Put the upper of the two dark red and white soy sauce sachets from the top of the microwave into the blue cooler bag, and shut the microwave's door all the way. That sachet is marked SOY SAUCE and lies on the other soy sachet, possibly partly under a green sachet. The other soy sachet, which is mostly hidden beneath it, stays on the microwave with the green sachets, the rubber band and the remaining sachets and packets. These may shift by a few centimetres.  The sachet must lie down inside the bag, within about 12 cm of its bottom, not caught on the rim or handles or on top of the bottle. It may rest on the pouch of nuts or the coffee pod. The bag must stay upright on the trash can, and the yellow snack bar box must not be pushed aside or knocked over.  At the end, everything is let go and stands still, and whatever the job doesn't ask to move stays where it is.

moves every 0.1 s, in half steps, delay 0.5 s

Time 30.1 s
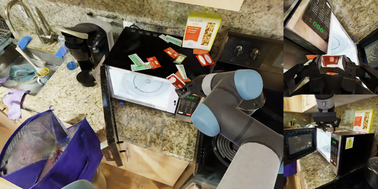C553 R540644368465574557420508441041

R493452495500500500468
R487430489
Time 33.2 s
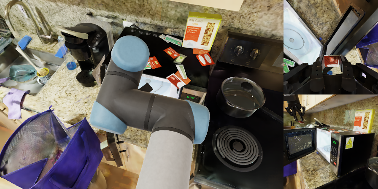C553 R471631349480592532425507434031

R293588446476494481490
R293596446476494481490
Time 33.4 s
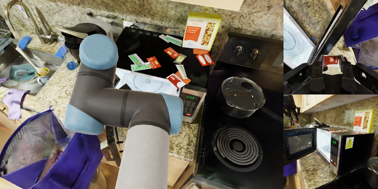C553 R458632346483595528427507433031

R295602445476494481490
R296606446476496481490
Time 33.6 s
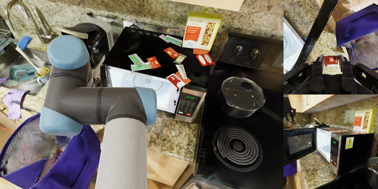C553 R442636341488597521428506431031

R301608446476496481490
R303606447476496481490
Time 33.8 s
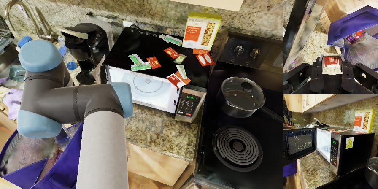C553 R429641338491598516429505430031

R337590454480496484490
R369574464483496486490
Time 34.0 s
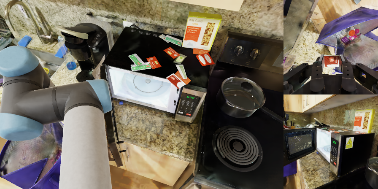C553 R417646335495599511430505429031

R413552474488498491490
R449534485493498495490
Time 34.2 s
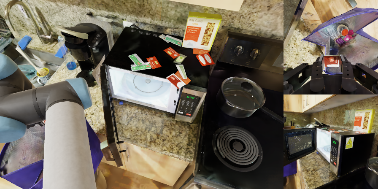C553 R405652332499600507430504428031

R473522492
R486514496
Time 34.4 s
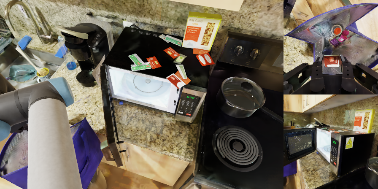C553 R394658329502600502431503427031

R493510499
R496508500
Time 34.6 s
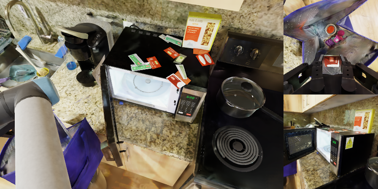C553 R389661328504600500432502427031

R497508499
R498506501
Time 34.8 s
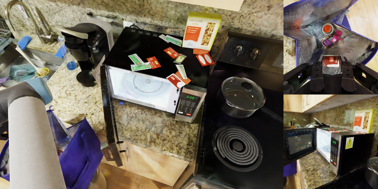C553 R386662327505600499432502427031

hold
hold
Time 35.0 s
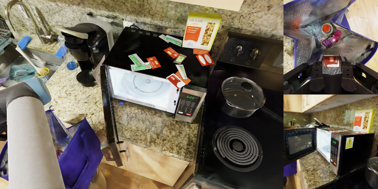C553 R386662327505600499432502427031

hold
hold
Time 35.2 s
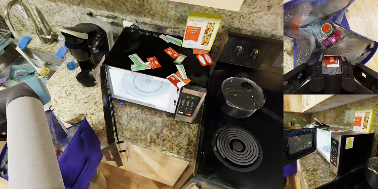C553 R386663327505600498432502427031

hold
R506522506499502498490
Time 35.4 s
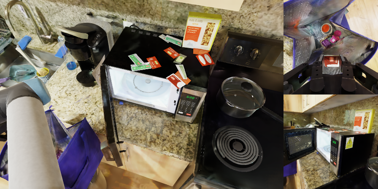C553 R385663327505600498432502427031

R510544510
R520590524494504497490
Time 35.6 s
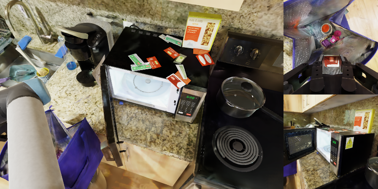C553 R385664327505600498432502427031

R529632532490506494490
R534662538487508493490
R535682540486508491490
R533692532486506491490
R528696523484504491490
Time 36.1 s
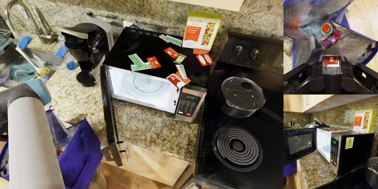C553 R386666327505600498432502427031

R525698514484502491490
R522700506484502491490
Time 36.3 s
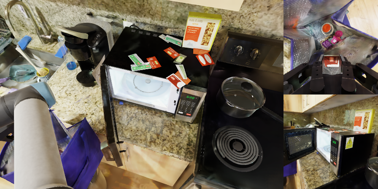C553 R387674330506600495431501428031

R520686503486500491490
R518674499486500491490
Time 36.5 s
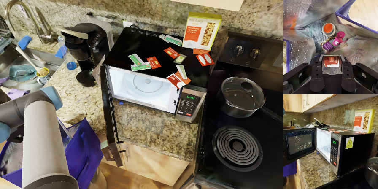C553 R389685332508599493429500429031

R517656498487500493490
R515642499490500494490
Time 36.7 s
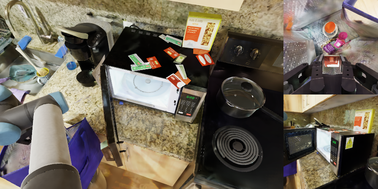C553 R391697334510599489429499430031

R512614498491500496490
R511588499494500497490
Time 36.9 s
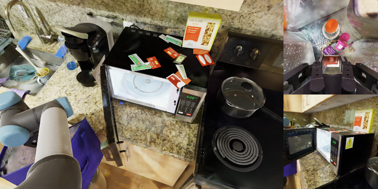C553 R391709334511598486429498430031

R510558497
R508536498
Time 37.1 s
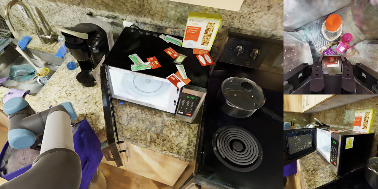C553 R392719334513598484429498430031

R506520499497500499520
R506510499499500498520
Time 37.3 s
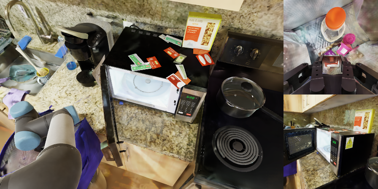C553 R393728335514597481428497430031

R504506498499500498520
R504504498499500498520
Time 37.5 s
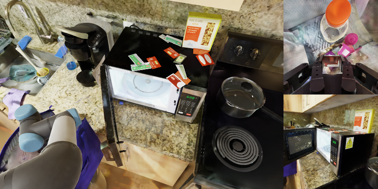C553 R393732334514597480428496430031

R502502499499500498520
R502500499500500500507
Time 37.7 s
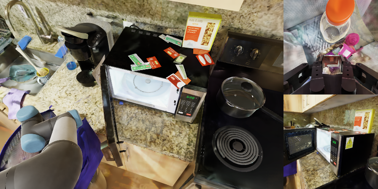C553 R393733334514597480428496430031

hold
hold
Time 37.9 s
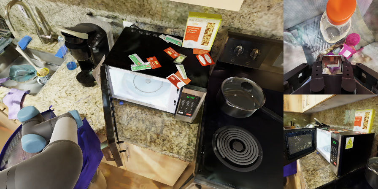C553 R394734334515597480428496430031

hold
R498476501
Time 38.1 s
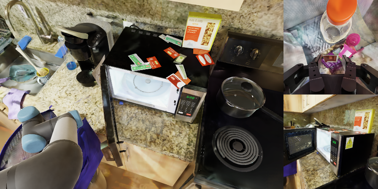C553 R394734334515597480428496430051

R496456500504500503500
R493412499506500503500
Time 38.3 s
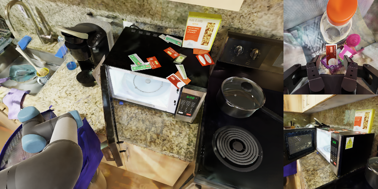C553 R394734334515597479428496430051

R490376499509500504500
R487340498513500507500
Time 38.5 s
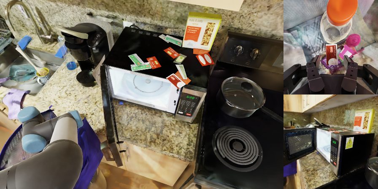C553 R394734334515597480428496430052

R486314496514500509500
R484296495516498509500
R483284493516498509500
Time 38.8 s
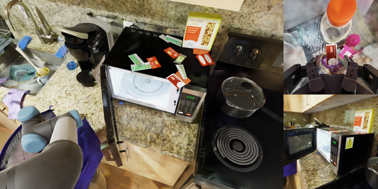C553 R394732334515597480428497430052

R481276494516498509488
R481272494516500509488
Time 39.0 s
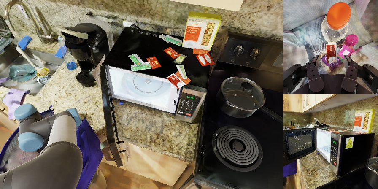C553 R393724334514597482428497430052

R493278495516500509475
R506286494519500510475
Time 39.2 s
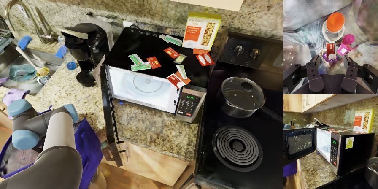C553 R393713334512598485428498430052

R545312494521490505472
R579336494522478499478
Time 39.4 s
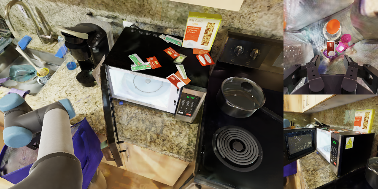C553 R392697334510599489429499430052

R625370496526468493475
R661396495527460488481
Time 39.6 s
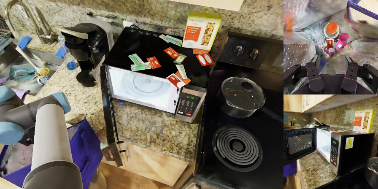C553 R391687334509599491429500430046

R689422496528456485478
R706438494528452485482
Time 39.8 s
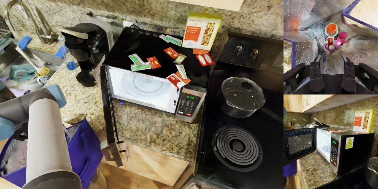C553 R393672334507600496430502429030

R715454493527454483487
R719466493525454484491
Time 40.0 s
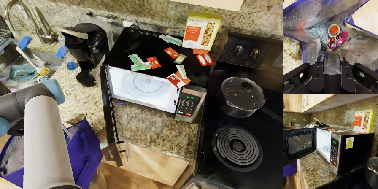C553 R397665334507600500433505426022

R722476494525456484500
R722484494525458484500
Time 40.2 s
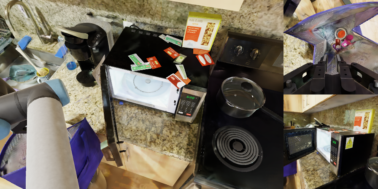C553 R407660333510599507440511421013

R709490501520468487500
R694494507516476491500
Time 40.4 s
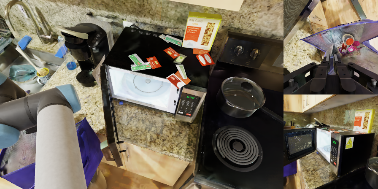C553 R423656333512598515450519415003

R680496514511486494499
R670498520505492497499
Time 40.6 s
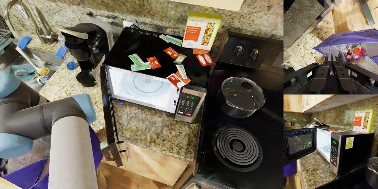C553 R433655333513597520457524413001

R666498531
R670498542
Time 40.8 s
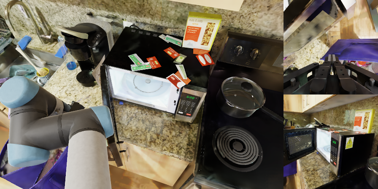C553 R449654333515595527467530411001

R672498557
R672498571
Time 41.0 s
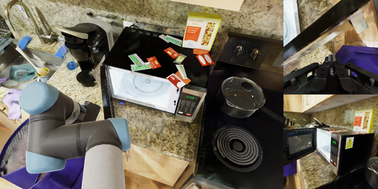C553 R458654334515594529470532410001

R667498587
R662498602
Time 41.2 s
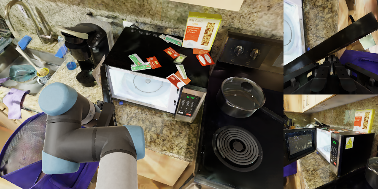C553 R471654336515594530471533410001

R647498609
R634498614
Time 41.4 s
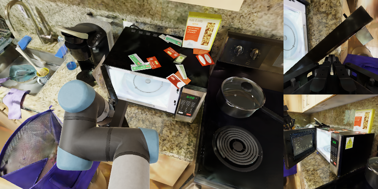C553 R478654338515594530471533410001

R613498612
R596498607
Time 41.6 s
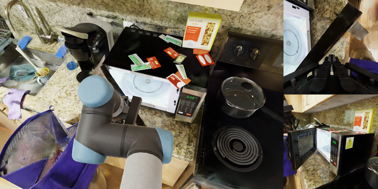C553 R488654342515594530471533410001

R577498597
R563498587
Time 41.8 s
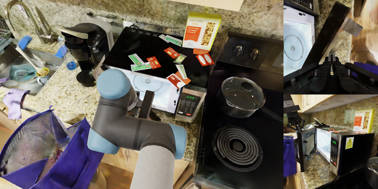C553 R500654350515594530471533410001

R546498568
R533498553
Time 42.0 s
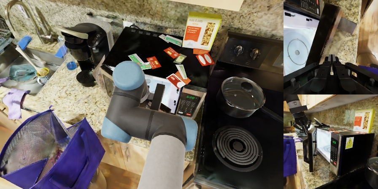C553 R506654355515594530471533410001

R521498534
R511498521
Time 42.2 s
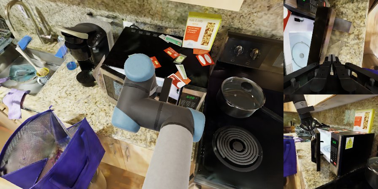C553 R511654361515594530471533410001

R507498512
R504498507
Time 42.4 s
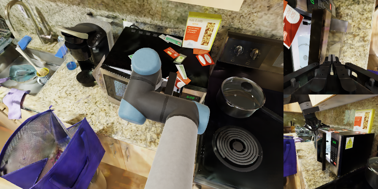C553 R515654366515594530471534410001

R502498504
hold
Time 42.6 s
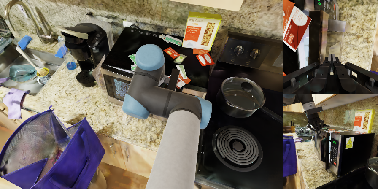C553 R517654370515594531471534410001

hold
hold
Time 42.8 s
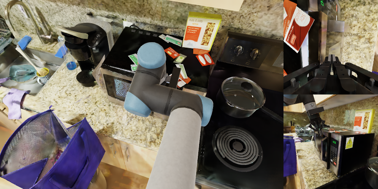C553 R517654370515594531471534410001

hold
R500500500
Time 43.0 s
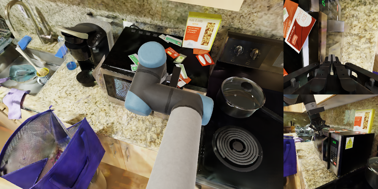C553 R517653371515594531472534410001

R503500501
R504500503
